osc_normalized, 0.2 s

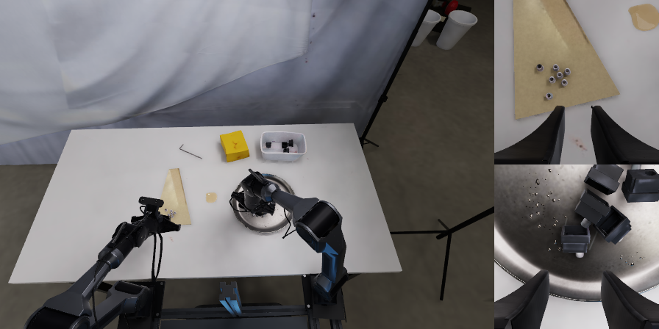R 276 -84 70, 1 0 -100, -48 -88 -1, 41. L 243 231 119, 51 -14 -85, -25 -97 1, 20. Camera -117 -44 1026, 53 -3 -85, -6 -100 0

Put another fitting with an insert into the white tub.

[0.003, -0.003, -0.120, -0.003, 0.004, -0.001, 0.15, 0.000, 0.000, 0.000, 0.000, 0.000, 0.000, 0.59]
